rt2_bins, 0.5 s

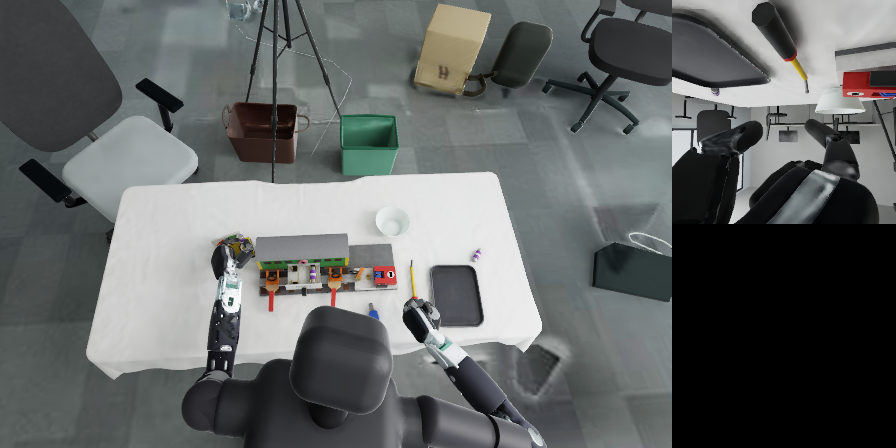R 314 -251 100, 86 -20 -47, 22 97 0, 38, tips 17 12 127, 21 79 147, 6 39 86, -11 34 83, -29 33 81. L 468 303 105, 80 -19 -57, 29 96 8, 16, tips -35 14 128, -32 64 144, -11 34 85, 6 36 82, 22 39 80. Camera -10 -12 1197, 46 2 -89, 7 -100 2

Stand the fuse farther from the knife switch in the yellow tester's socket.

0 128 128 128 128 128 128 143 128 128 128 128 128 128 128 128 128 128 128 128 128 128 128 131 130 115 124 127 133 255 128 128 128 128 128 128 128 128 128 128 128 128 128 128 128
